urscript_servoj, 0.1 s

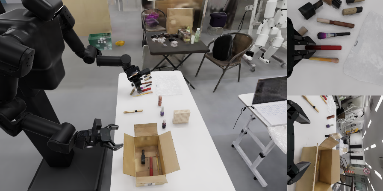R joints 26 -2 -11 -100 -4 -2 28, 383 -247 119, 91 30 -29, 29 -95 -7, 107. L joints -20 14 -4 -71 66 60 55, 463 268 17, 22 10 -97, 42 -91 0, 15. Camera 492 -793 860, 0 77 -64, 100 -1 0
servoj([0.4456, -0.0277, -0.1949, -1.7400, -0.0674, -0.0406, 0.4926]) # right
rq_move(0) # right
servoj([-0.3545, 0.2375, -0.0664, -1.2313, 1.1502, 1.0488, 0.9677]) # left
rq_move(220) # left

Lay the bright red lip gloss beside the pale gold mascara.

servoj([-0.3484, 0.2343, -0.0435, -1.2723, 1.1838, 1.0800, 1.0176]) # left
rq_move(255) # left
